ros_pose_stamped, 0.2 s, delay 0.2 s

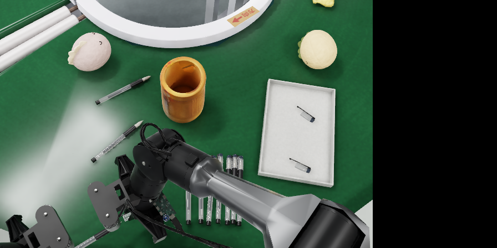R 220 77 69, -15 27 -95, -88 -47 0, 12. L 138 203 71, 21 -31 -93, 83 56 -1, 5. Camera 7 -9 850, 45 -1 -89, 0 -100 2
right_pose: {position: {x: 0.2197, y: 0.0775, z: 0.0694}, orientation: {x: -0.847, y: 0.507, z: 0.136, w: 0.080}}
right_gripper: {position: 0.0123}
left_pose: {position: {x: 0.1376, y: 0.2029, z: 0.0707}, orientation: {x: 0.459, y: 0.868, z: -0.092, w: 0.167}}
left_gripper: {position: 0.0050}

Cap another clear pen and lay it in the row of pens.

right_pose: {position: {x: 0.2172, y: 0.0825, z: 0.0711}, orientation: {x: -0.848, y: 0.505, z: 0.135, w: 0.084}}
right_gripper: {position: 0.0000}
left_pose: {position: {x: 0.1424, y: 0.2008, z: 0.0714}, orientation: {x: 0.456, y: 0.869, z: -0.091, w: 0.168}}
left_gripper: {position: 0.0000}
